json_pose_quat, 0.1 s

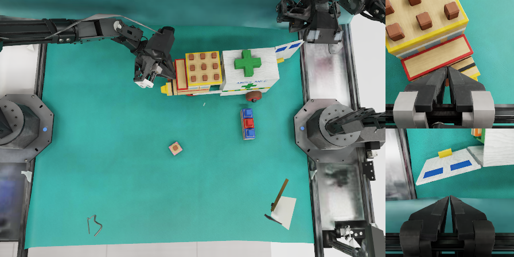R 265 -328 166, 0 5 -100, -3 100 5, 0. L 145 13 102, -26 -64 -72, -94 33 5, 0. Camera -145 -12 826, 18 -5 -98, 0 -100 5
{"right": {"position": [0.265, -0.328, 0.166], "rotation": [0.000, 0.016, -1.000, -0.023], "gripper": 0.000}, "left": {"position": [0.145, 0.013, 0.102], "rotation": [0.319, 0.546, -0.750, 0.196], "gripper": 0.000}}

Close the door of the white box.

{"right": {"position": [0.267, -0.340, 0.154], "rotation": [0.000, 0.006, -1.000, -0.010]}, "left": {"position": [0.145, 0.025, 0.079], "rotation": [0.307, 0.553, -0.755, 0.174]}}
